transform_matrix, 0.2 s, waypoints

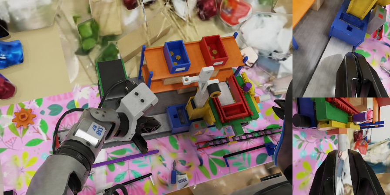R 215 -222 95, 82 37 -43, 48 -6 87, 14. L 256 32 47, 4 -80 -60, -93 -26 28, 0. Camera 20 194 715, 40 -21 -89, -28 -95 10
right matrix: -0.299 0.483 0.823 0.215 0.927 -0.058 0.370 -0.222 0.226 0.874 -0.430 0.095; gripper: 0.014
left matrix: 0.376 -0.926 0.044 0.256 -0.541 -0.258 -0.801 0.032 0.753 0.277 -0.597 0.047; gripper: 0.000

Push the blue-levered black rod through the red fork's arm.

right matrix: -0.305 0.549 0.779 0.197 0.923 -0.032 0.384 -0.231 0.235 0.835 -0.497 0.087; gripper: 0.012
left matrix: 0.383 -0.922 0.047 0.256 -0.533 -0.262 -0.804 0.033 0.754 0.283 -0.592 0.048
